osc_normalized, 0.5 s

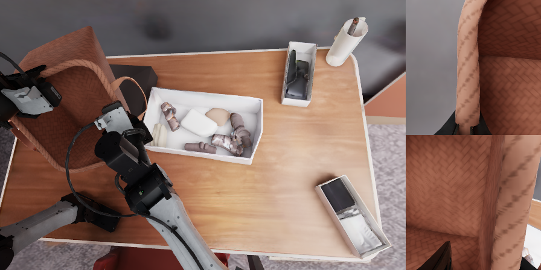R 298 202 305, 55 75 -38, 78 -62 -10, 41. L 309 326 457, 91 7 -40, -37 -31 -88, 8. Camera 214 -144 868, 20 22 -95, 38 -91 -13

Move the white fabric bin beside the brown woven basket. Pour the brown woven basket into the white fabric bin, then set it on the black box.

[0.020, -0.317, 0.068, -0.056, -0.005, -0.044, 0.16, 0.035, 0.229, -0.057, -0.158, 0.023, 0.212, 1.00]
